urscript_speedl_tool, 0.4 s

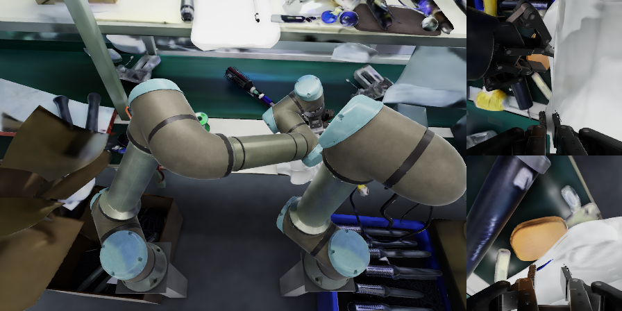R 378 968 602, -34 91 26, -61 0 -80, 32. L 333 867 656, 37 89 26, -93 38 2, 9. Camera 1016, 1 86 51, 100 -1 0

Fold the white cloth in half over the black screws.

speedl(in_tool([0.031, -0.017, -0.049, 0.00, 0.00, 0.00]), a=5) # right
rq_move(165) # right
speedl(in_tool([0.014, -0.020, 0.053, 0.00, 0.00, 0.00]), a=5) # left
rq_move(255) # left
